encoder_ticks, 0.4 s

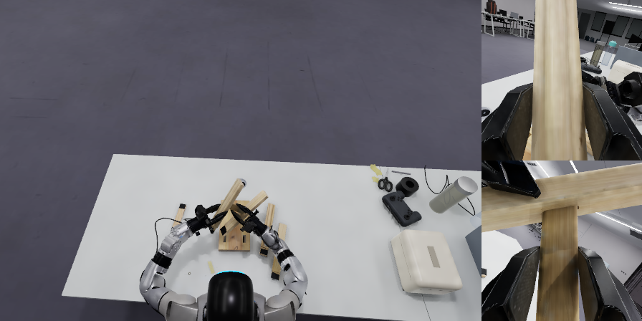R joints -39 -32 45 31 16 -48 2, 369 -3 218, 51 78 36, 52 -61 60, 28. L joints -31 49 -21 -6 -71 18 -26, 354 45 239, 52 -85 7, -84 -50 23, 34. Camera -97 -5 1207, 57 -1 -82, 2 -100 3
1605,1685,2563,2397,2232,1500,2071,28,1690,2602,1807,1974,1243,2258,1750,34

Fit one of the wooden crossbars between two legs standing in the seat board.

1615,1676,2564,2393,2230,1502,2068,0,1689,2603,1807,1969,1239,2266,1762,0
